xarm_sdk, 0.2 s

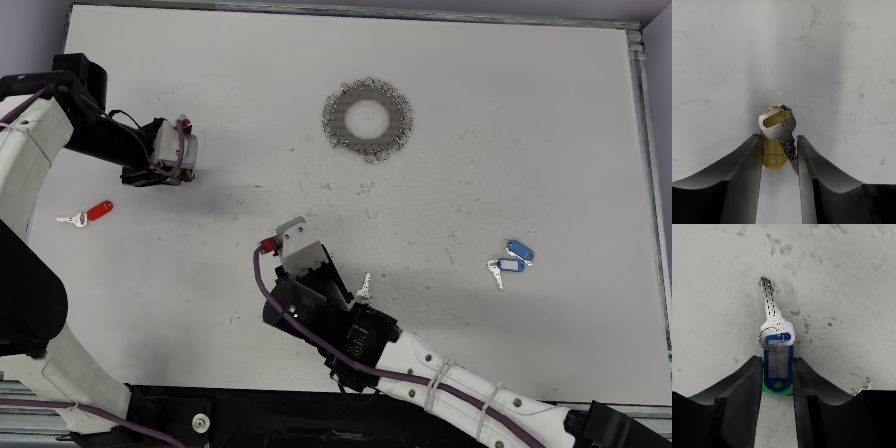R 228 54 53, 58 30 -76, 49 -87 3, 21. L 399 289 65, 0 -61 -79, -100 0 0, 27. Camera 158 17 767, 22 0 -97, 4 -100 1
right.set_servo_cartesian([228.3, 53.7, 53.2, 177.5, -40.7, 31.2])
right.set_gripper_position(197)
left.set_servo_cartesian([399.0, 289.3, 65.3, 179.9, -37.4, -89.8])
left.set_gripper_position(257)

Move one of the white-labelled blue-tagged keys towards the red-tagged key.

right.set_servo_cartesian([227.6, 108.1, 74.6, 179.8, -45.0, 37.0])
right.set_gripper_position(0)
left.set_servo_cartesian([398.1, 289.2, 61.6, 178.9, -37.6, -88.7])
left.set_gripper_position(0)
